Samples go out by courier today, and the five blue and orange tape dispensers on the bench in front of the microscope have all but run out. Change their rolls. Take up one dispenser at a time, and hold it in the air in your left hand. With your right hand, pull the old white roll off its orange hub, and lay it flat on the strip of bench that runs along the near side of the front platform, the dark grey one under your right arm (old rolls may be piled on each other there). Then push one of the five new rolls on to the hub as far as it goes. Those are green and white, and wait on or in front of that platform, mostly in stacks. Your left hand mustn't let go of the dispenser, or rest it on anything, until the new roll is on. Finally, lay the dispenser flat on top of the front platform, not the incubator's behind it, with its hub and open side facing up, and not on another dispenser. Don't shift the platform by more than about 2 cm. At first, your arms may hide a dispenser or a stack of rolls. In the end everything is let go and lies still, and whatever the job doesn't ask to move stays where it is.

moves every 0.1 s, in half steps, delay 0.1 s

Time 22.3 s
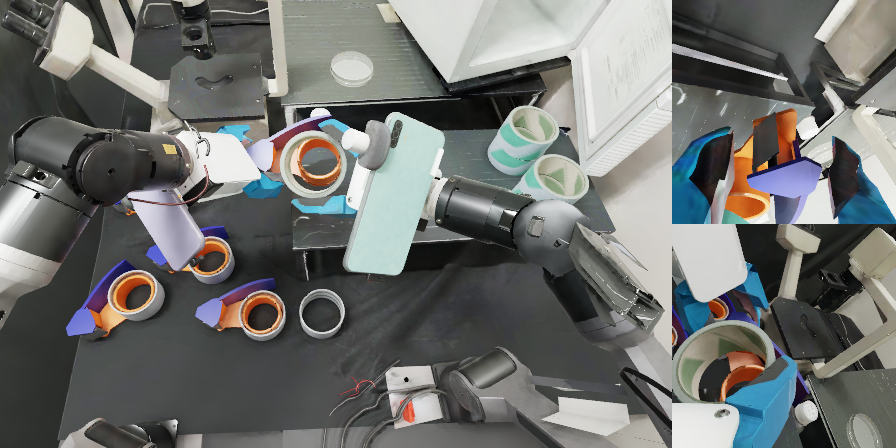C562 R498604328426536556527440575095 L481620340530574560439467572061

R499488512502502504490
R499486512
R499486509
R499486509
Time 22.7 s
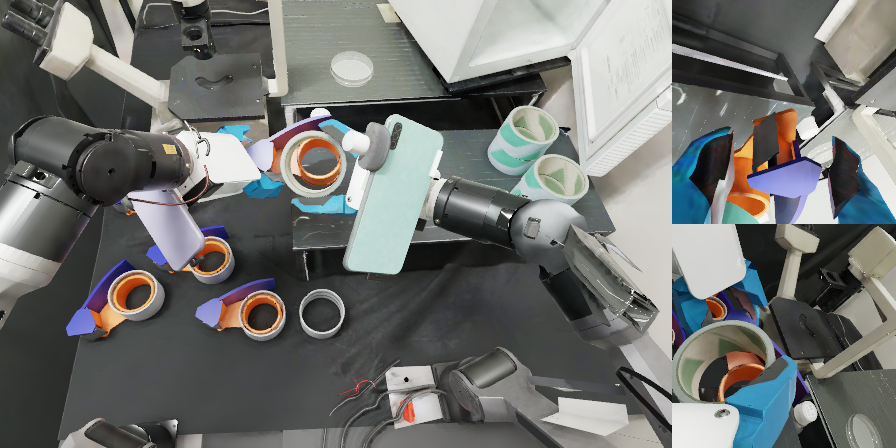C562 R498604328426536556528440575095 L481620340530574560439467572061

R500486507
R498486506
R499490504
R499496502
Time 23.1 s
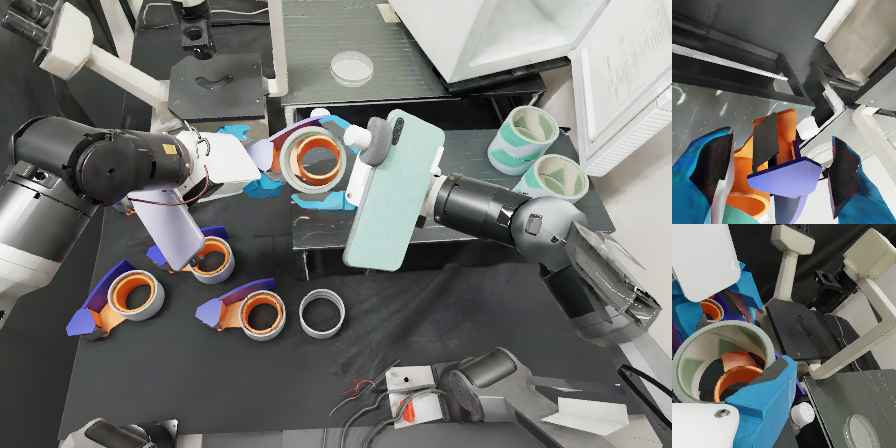C562 R498603330426535557529440574095 L481620340530574560439467572061

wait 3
R499508502498500499490
R497514505496502499490
R497520508495500497490
R499524509495500497490
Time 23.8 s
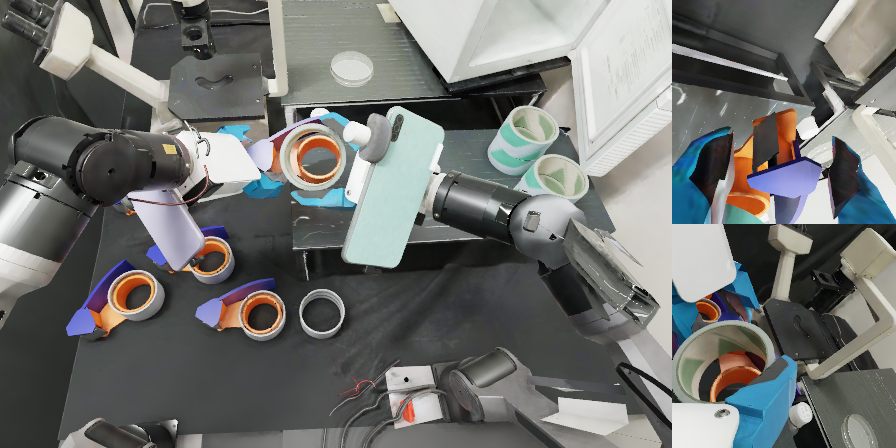C562 R497603331426535557530441575095 L481620340530574560439467572061

R500528507496500495490
R502528508497500493490
R505522511496502495490
R508516513
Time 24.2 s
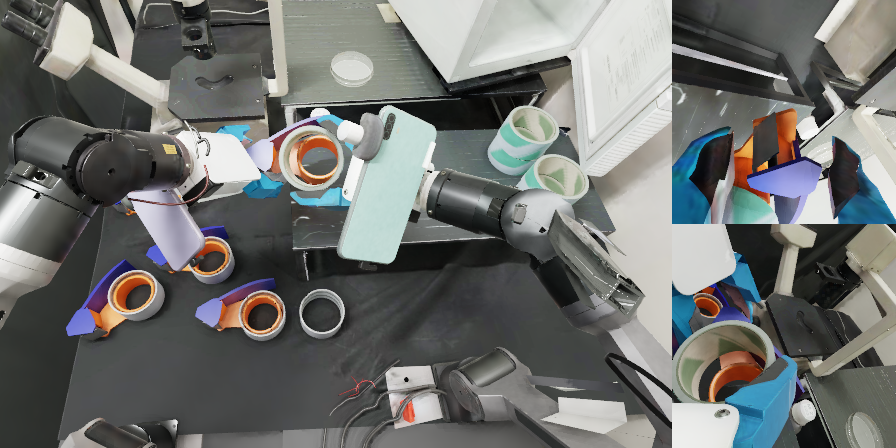C562 R497606332427538557529442576095 L481620340530574560439467572061

R514508519497506498490
R517502524498508499490
R512498518497506501490
R511500512496506502490
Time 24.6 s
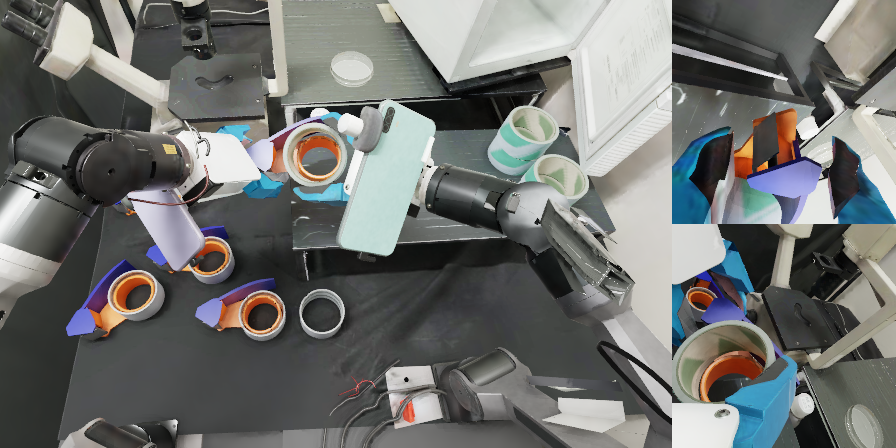C562 R499607335428539558531442576095 L481620340531574560439467572060

R509502511487510508490
R506504512478514514490
R506506512472518520490 L499502497
R505510511468520522490 L499504497
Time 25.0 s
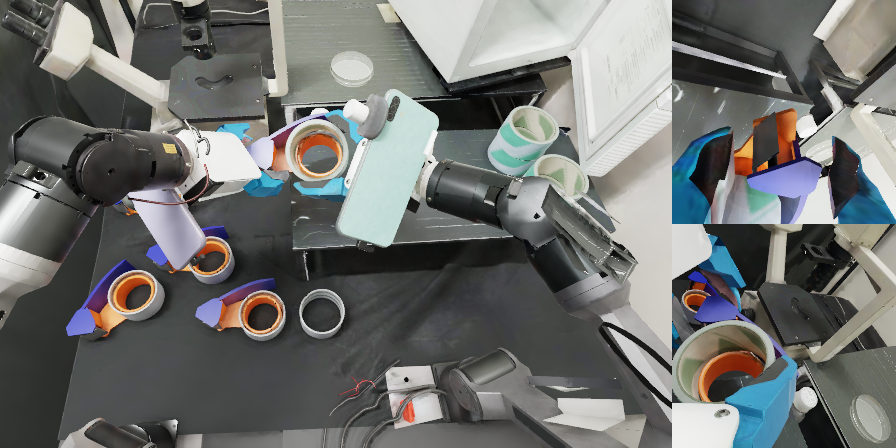C562 R499607337430540559539452579095 L481619341531574560438467572060

R503514507474514516490
R501520503479510510490
R501524506484506506490
R503526507484506506490
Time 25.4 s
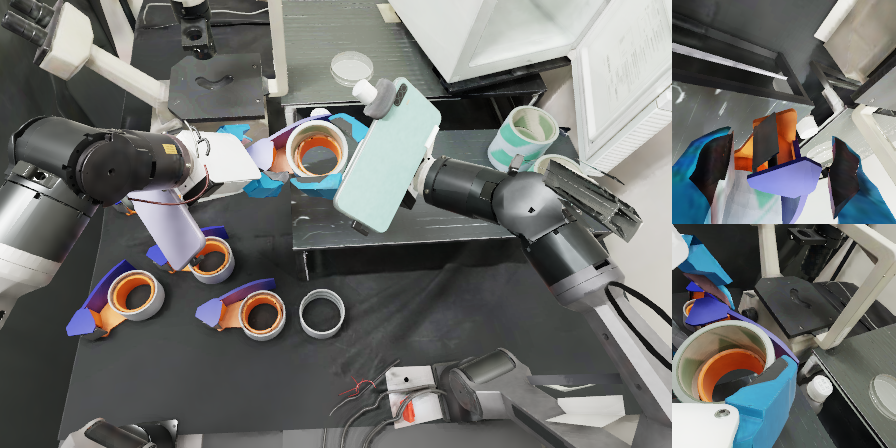C562 R499610338431542559547464581095 L481620340530574560439467572060

R503530509485506504490
R502534508483506503490
R501532506487504501490
R501526503490502500490
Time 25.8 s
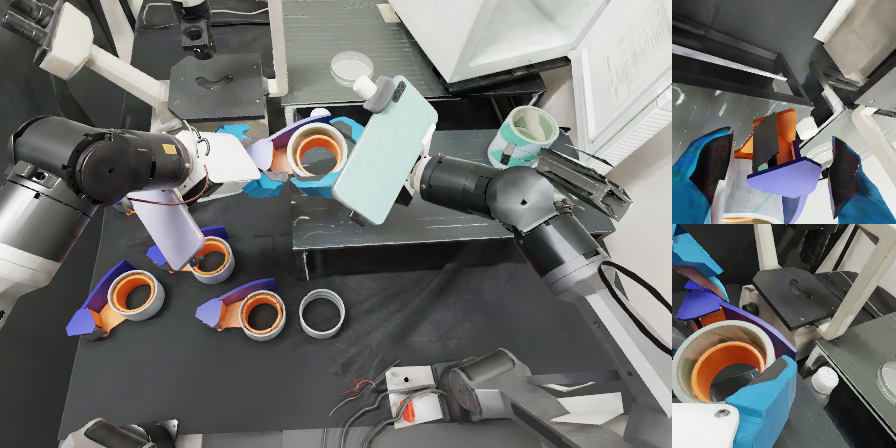C562 R499613340432544558549470582095 L480620340530574560439467572060

R500516500
R502508497
R501504496
R501506496
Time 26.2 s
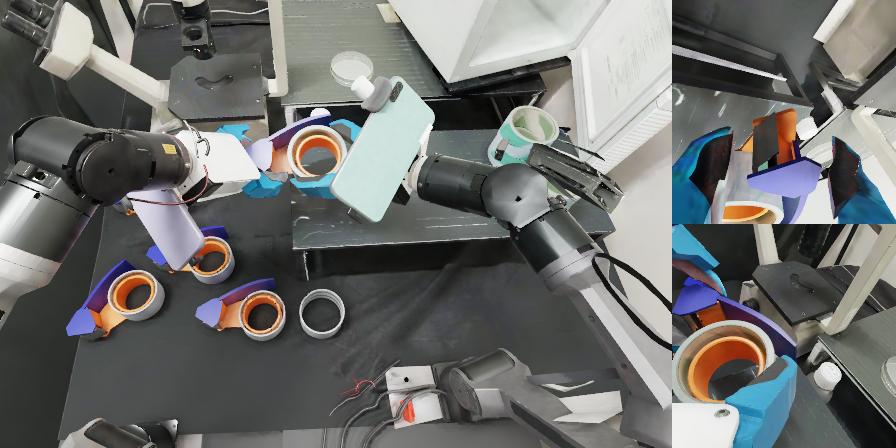C562 R499614340432545558550471582095 L480620340530574560439467572060

R501506496
R501504496
R501504496
R501504496
R501504496
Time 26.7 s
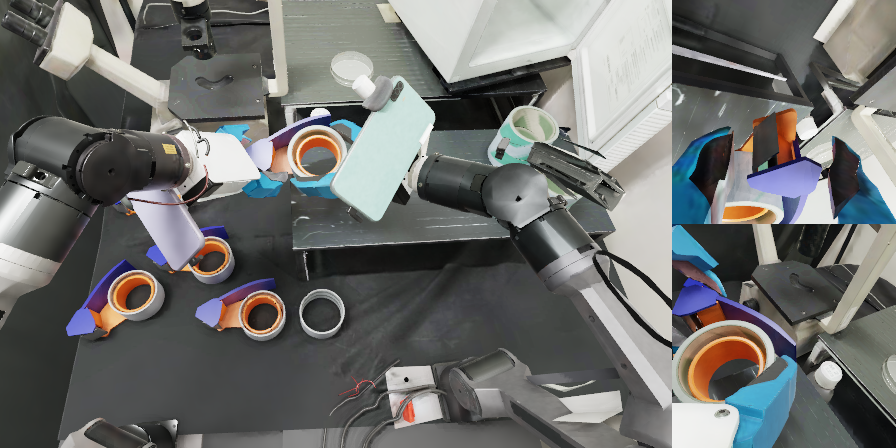C562 R499614340432545558550472582095 L480620340530574560439467572060

R501504496
R501504496
R499504497
hold
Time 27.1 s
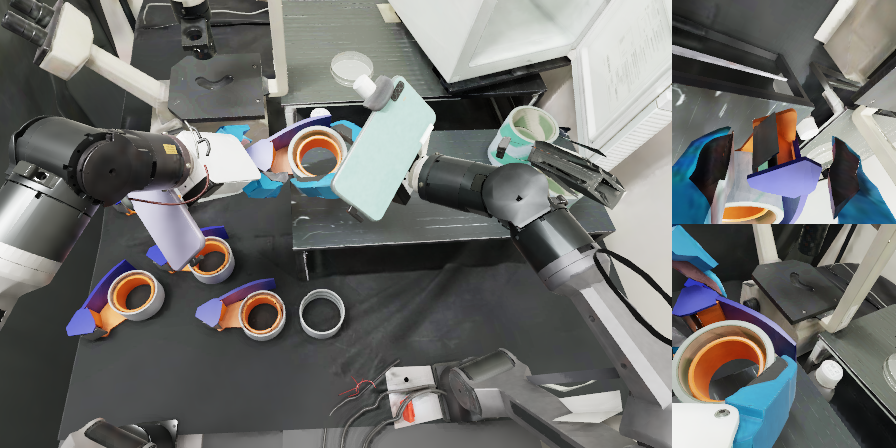C562 R499615340432546557550472582095 L480620340530574560439467572060

hold
R499502497500500500514
R499500497500500500509
R500484490500500500506
R500468486
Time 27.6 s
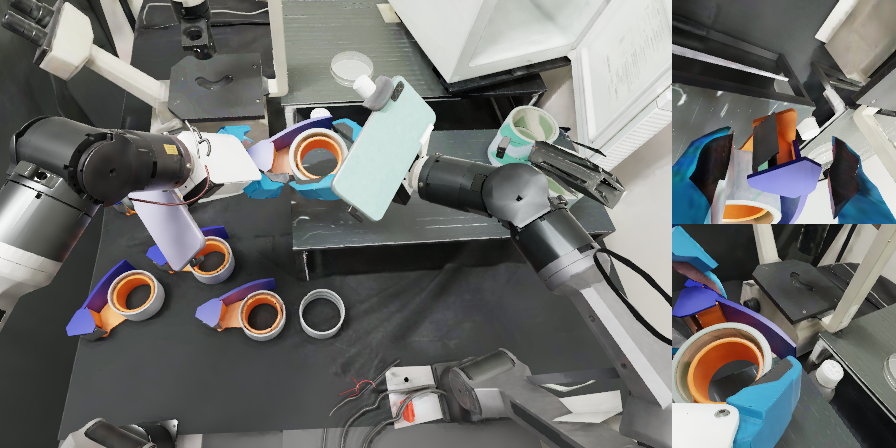C562 R500615340432546557551473582103 L481620340531574560439467572060

R498456482
R498448479503498499500
R495462472505492493500
R493476468505486489500
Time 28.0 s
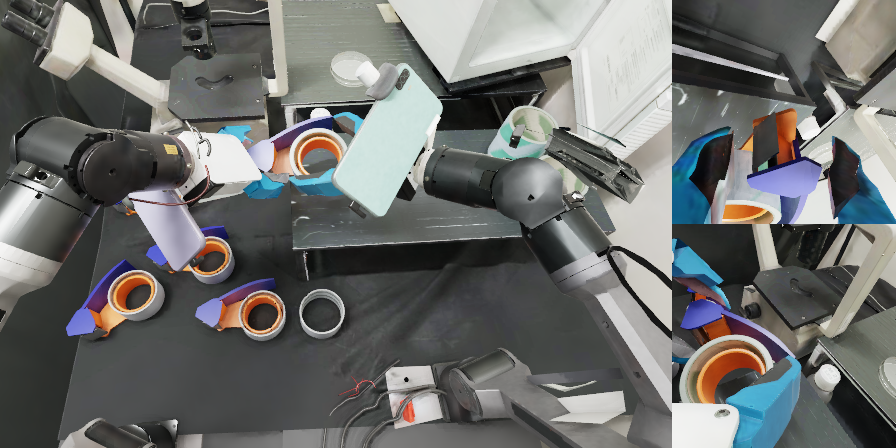C562 R500607337432546557550472582103 L481620340531574559439467572060

R490496459509476480460
R487508452513468475460
R486512457514468476460
R488512465513472477475
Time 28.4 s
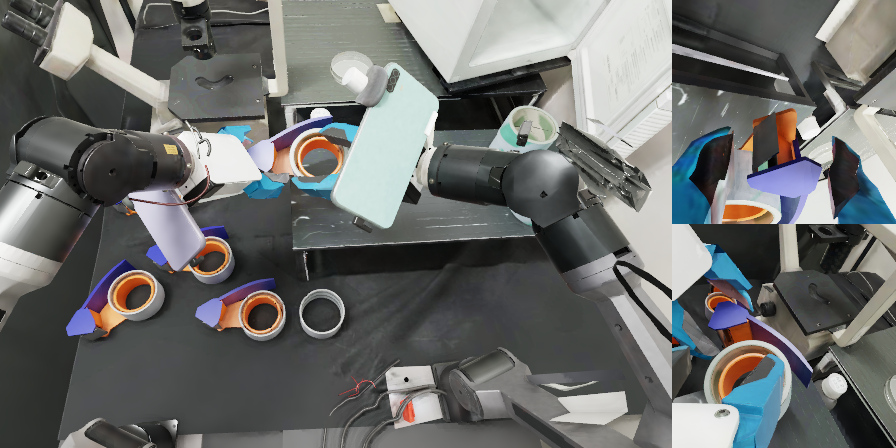C562 R498607330430551549534463587055 L481620340531574559439467572060

R492514483506484485488
R495518497501492491500
R499532509495498494500
R500544514490500493500
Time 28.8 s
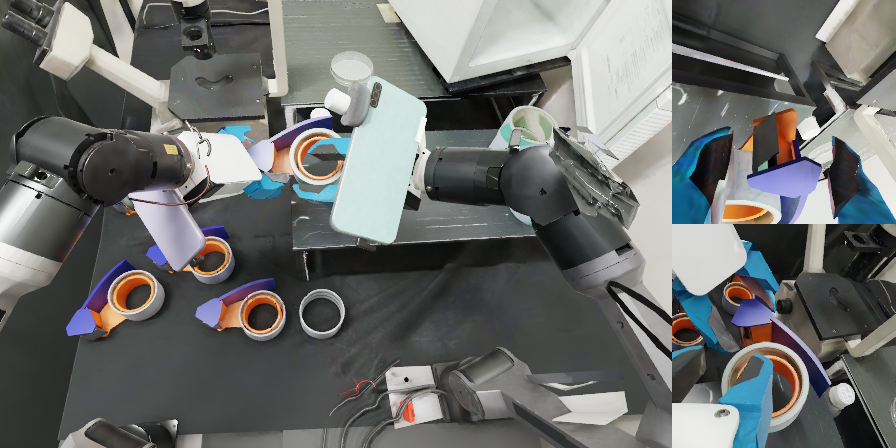C562 R497609328430555545525460588044 L481620340531574559439467572060

R500554517487500494500
R502560518486502493500
R501552516487500494500
R499540512489500495500
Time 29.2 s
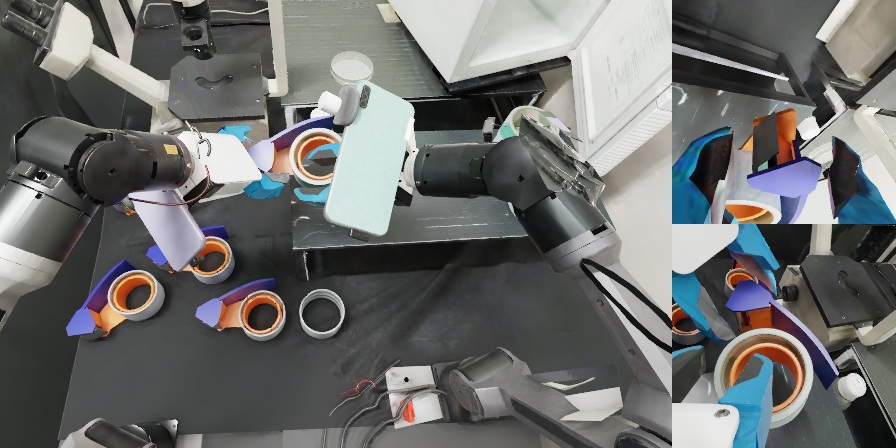C562 R497617331432560542525465590044 L481620340531574559439467572060

R500524507495500497500
R499514502
R499506502
R499506502
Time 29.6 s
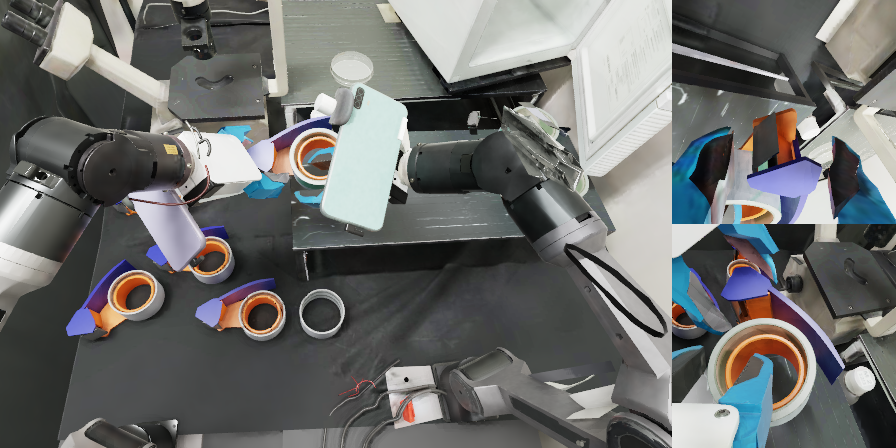C562 R497619331433562541525467591044 L481620340531574559439467572060

R499506502
R499506502
R500506500498500499460
R499504502500500500460
R500504500500500500472
R499502497500500500482
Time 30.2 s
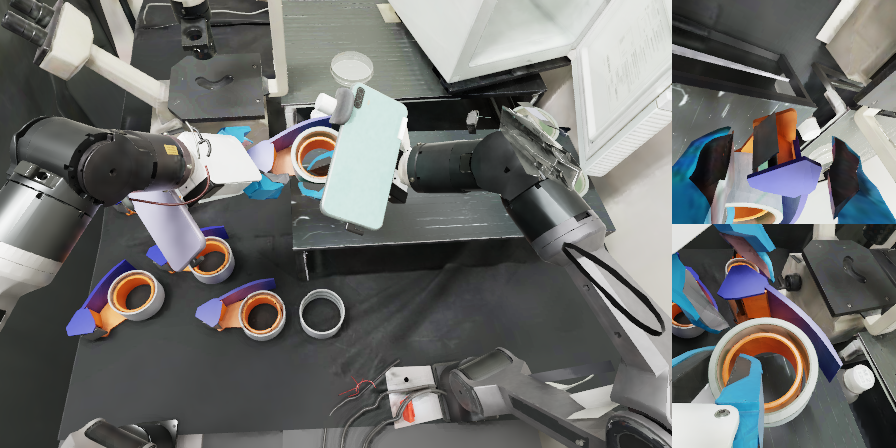C562 R497620332433562541525467591018 L481620340530575559439467572060

R499502497500500500483
R498500499500500500483 L502496501
L502496501
L501496503
L501496503
L502496501
L502496501
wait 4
L500498500501498498522
L502498501501500498522
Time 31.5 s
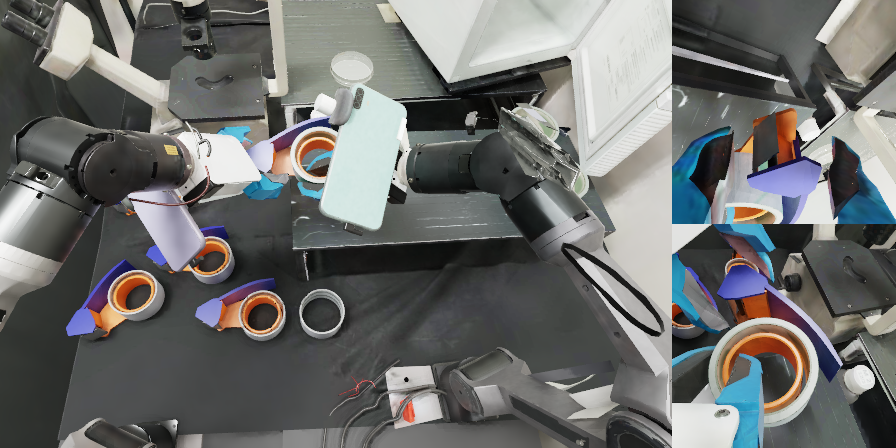C562 R497620332433562541525467591018 L481620340530574559439467572063

L502498501500500500518
R501494503 L498512492
R501492503 L498516489495502504500
R501492503 L495518489495502504500
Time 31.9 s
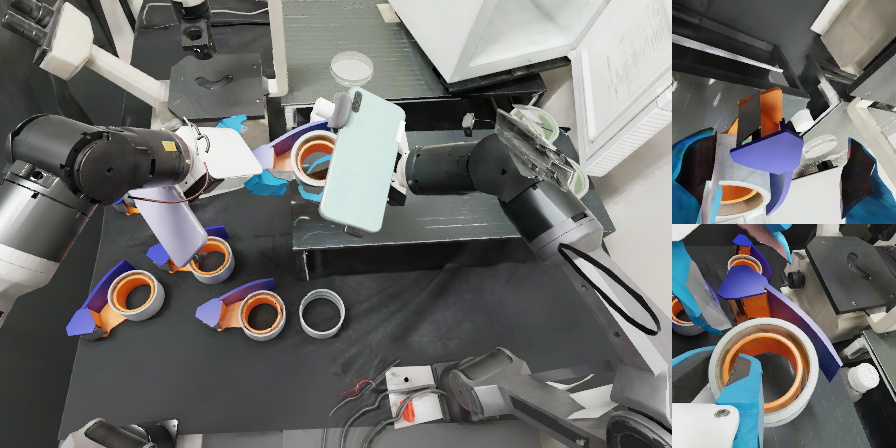C562 R497621331434563540524468591018 L481618342531572562437467570081

R499494502 L497518491495502504500
R499494502 L497516491495502504500
R499494502 L496514492
R498494503 L489512485
R498494503 L479510478
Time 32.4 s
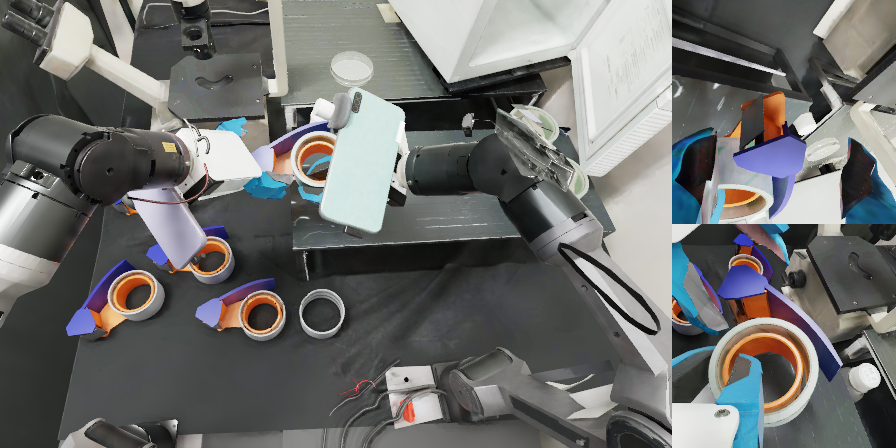C562 R497621331434563540524468592018 L481619340531574560438467572081

R498494503 L457498456
R498494503 L440484439499500502500
R502490501499504502490 L432494422496500502500
R506488499496510499490 L434510413493500503500
